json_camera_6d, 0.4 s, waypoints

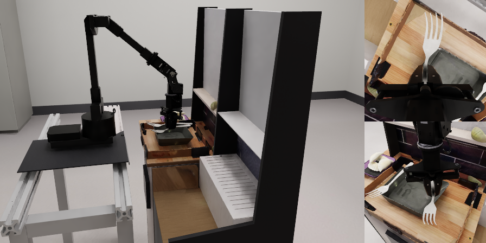R -37 12 1106, -2 97 23, -66 -18 72, 7. Camera 451, 0 -94 -33
{"arm": {"position": [-0.037, 0.012, 1.106], "rotation": [-0.747, 0.138, -0.650, -0.665, -0.181, 0.725], "gripper": 0.007}}

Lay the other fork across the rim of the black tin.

{"arm": {"position": [-0.038, 0.019, 1.107], "rotation": [-0.911, 0.098, -0.402, -0.413, -0.261, 0.873], "gripper": 0.000}}
